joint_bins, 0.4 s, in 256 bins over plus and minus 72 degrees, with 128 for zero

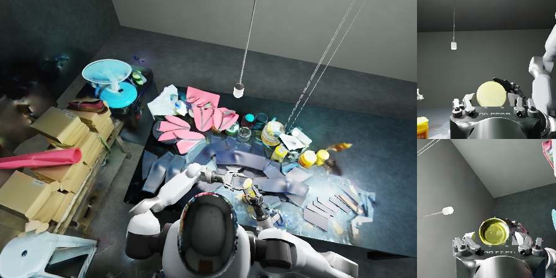R joints -78 30 -25 100 133 -1 -74, 329 -182 239, 75 49 45, 23 44 -87, 78. L joints 48 -70 14 -80 -39 -14 65, 335 -174 243, -19 -95 23, -98 20 -2, 65. Camera -81 1 1346, 52 4 -86, 9 -100 1

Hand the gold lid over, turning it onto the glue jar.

127 128 127 126 127 127 124 209 128 128 128 128 128 128 128 128
